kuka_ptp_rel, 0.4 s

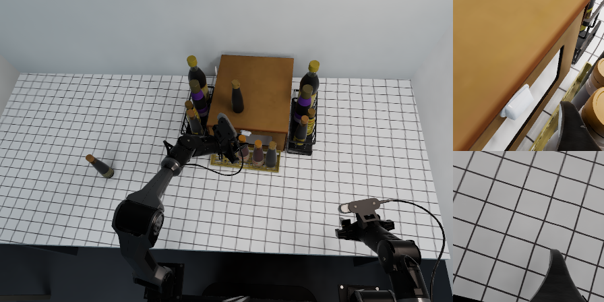R joints 7 48 -36 10 50 -12, 205 -251 178, 50 15 -85, 26 -96 -1, 50. L joints -15 106 -73 -70 40 94, 437 80 173, 45 -68 -58, -84 -54 0, 26. Camera -6 2 1029, 42 13 -90, 11 -99 -10

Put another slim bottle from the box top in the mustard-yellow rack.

L: PTP_REL {A1 -0.21, A2 2.13, A3 1.55, A4 -4.53, A5 -1.19, A6 5.67}
L: GRIP(0.0)
